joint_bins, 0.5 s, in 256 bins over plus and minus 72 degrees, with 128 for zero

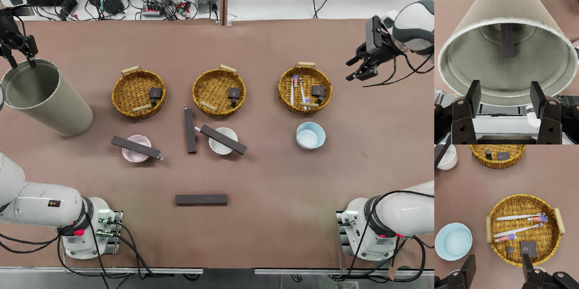R joints 17 -11 -17 -136 27 127 -96, 484 -439 272, 6 41 -91, 99 -16 0, 60. L joints -5 12 21 -95 4 81 15, 465 691 331, -47 -1 -88, 2 -100 0, 59. Camera -93 26 1054, 35 1 -94, 0 -100 -1

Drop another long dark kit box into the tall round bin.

128 128 128 128 128 128 128 176 118 92 116 91 136 140 126 173
